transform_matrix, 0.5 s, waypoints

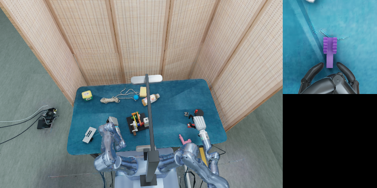R 318 -365 193, 36 71 -60, 85 0 52, 26, tips -31 99 111, -51 119 133, -52 87 95, -55 85 65, -70 83 53. L 389 301 23, 0 25 -97, 100 -1 0, 27, tips 21 100 115, 44 118 138, 38 76 82, 48 74 63, 62 70 51. Camera -181 36 1406, 54 -2 -84, -6 -100 -1
right matrix: -0.372 0.855 0.362 0.318 0.700 0.002 0.714 -0.365 0.609 0.519 -0.599 0.193; gripper: 0.026; thumb: -0.031 0.099 0.111; index: -0.051 0.119 0.133; middle: -0.052 0.087 0.095; ring: -0.055 0.085 0.065; little: -0.070 0.083 0.053
left matrix: 0.011 1.000 0.003 0.389 0.967 -0.011 0.253 0.301 0.253 0.000 -0.967 0.023; gripper: 0.027; thumb: 0.021 0.100 0.115; index: 0.044 0.118 0.138; middle: 0.038 0.076 0.082; ring: 0.048 0.074 0.063; little: 0.062 0.070 0.051

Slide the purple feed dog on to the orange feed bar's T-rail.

right matrix: -0.372 0.855 0.362 0.318 0.701 0.003 0.713 -0.365 0.609 0.519 -0.600 0.193; gripper: 0.031; thumb: -0.030 0.099 0.110
left matrix: 0.011 1.000 0.002 0.389 0.968 -0.011 0.251 0.305 0.251 -0.001 -0.968 0.007; gripper: 0.033; thumb: 0.020 0.100 0.114; index: 0.044 0.118 0.137
